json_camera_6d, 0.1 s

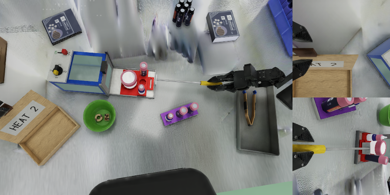R 306 -67 795, -75 7 66, 8 -98 20, 20. L -556 39 641, 4 17 99, 76 64 -14, 38. Camera 830, 0 -27 -96
{"right": {"position": [0.306, -0.067, 0.795], "rotation": [-0.658, -0.207, -0.724, 0.083, -0.976, 0.203], "gripper": 0.020}, "left": {"position": [-0.556, 0.039, 0.641], "rotation": [0.652, -0.751, 0.104, 0.757, 0.639, -0.137], "gripper": 0.038}}

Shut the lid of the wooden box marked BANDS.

{"right": {"position": [0.306, -0.067, 0.795], "rotation": [-0.658, -0.208, -0.723, 0.085, -0.976, 0.203], "gripper": 0.000}, "left": {"position": [-0.545, 0.049, 0.647], "rotation": [0.654, -0.750, 0.100, 0.756, 0.640, -0.142], "gripper": 0.038}}
